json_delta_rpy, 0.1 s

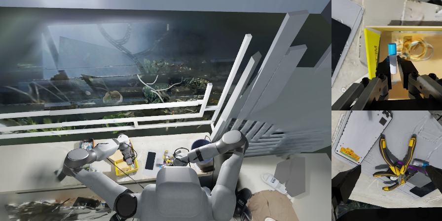R 333 -21 100, 22 13 -97, -53 85 -1, 96. L 341 316 57, -17 -11 -98, -42 91 -3, 12. Camera -83 39 1470, 56 2 -83, 4 -100 1

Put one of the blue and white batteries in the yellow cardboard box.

{"right": {"position": {"x": -0.5, "y": 2.3, "z": -0.4}, "rotation": {"roll": 0.1, "pitch": -0.3, "yaw": 0.8}, "grip": 0.98}, "left": {"position": {"x": 0.2, "y": 0.5, "z": -4.7}, "grip": 0.00}}
